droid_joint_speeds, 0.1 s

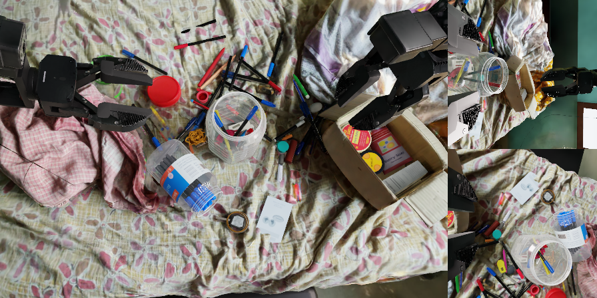R joints -105 -68 100 -106 -28 18 80, 431 -250 247, -10 36 -93, 96 29 1, 28. L joints -78 56 -87 -85 63 -2 -62, 489 90 254, -5 -94 -34, -100 5 0, 49. Camera 212 -8 753, 32 -4 -95, -11 -99 0

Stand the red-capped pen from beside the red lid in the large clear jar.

done
